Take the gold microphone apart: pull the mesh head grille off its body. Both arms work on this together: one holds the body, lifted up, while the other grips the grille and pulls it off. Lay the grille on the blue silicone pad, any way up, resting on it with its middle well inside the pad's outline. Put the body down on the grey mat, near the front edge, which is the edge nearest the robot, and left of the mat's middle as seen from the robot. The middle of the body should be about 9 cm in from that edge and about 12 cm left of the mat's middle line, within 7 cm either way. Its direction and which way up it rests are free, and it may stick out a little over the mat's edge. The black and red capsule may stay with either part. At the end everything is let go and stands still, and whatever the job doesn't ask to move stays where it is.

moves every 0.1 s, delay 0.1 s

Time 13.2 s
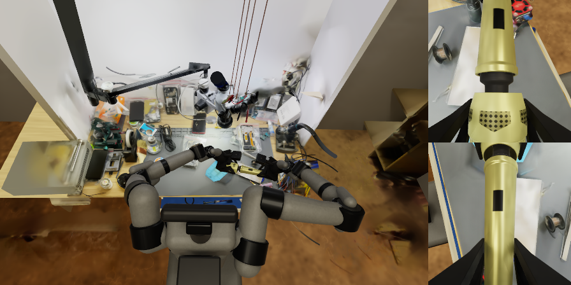C557 R559768382444581514526501597029e600674304 L532774390567571480472500404050e431714346

L499499501
L499498502
L499498501
L500499501
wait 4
L493500503
L486501505
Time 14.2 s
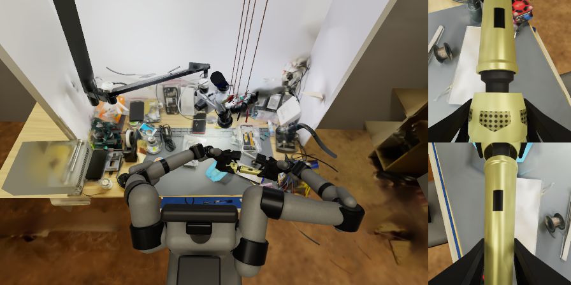C557 R559768382444581514526501597029e600674304 L532773390568571480471500404050e430714346

L472504508
L465505509
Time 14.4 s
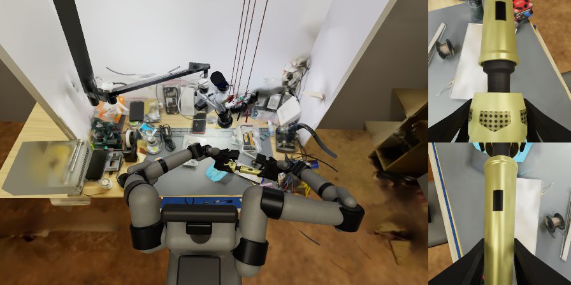C557 R559768382444581514526501597029e600674304 L527773392568570480471500404050e427713345

L469504509
L477503506
